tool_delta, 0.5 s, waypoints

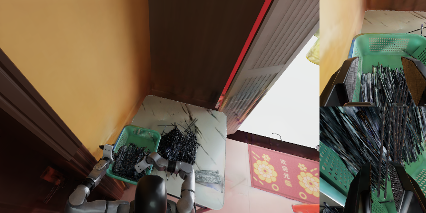R -98 975 341, -47 86 20, -58 -47 67, 18. L -244 854 393, 27 35 90, 96 -1 -29, 49. Camera 1102, 1 77 64, 100 -1 0

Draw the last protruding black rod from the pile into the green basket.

R491451450499494508522 L500500500500500500501
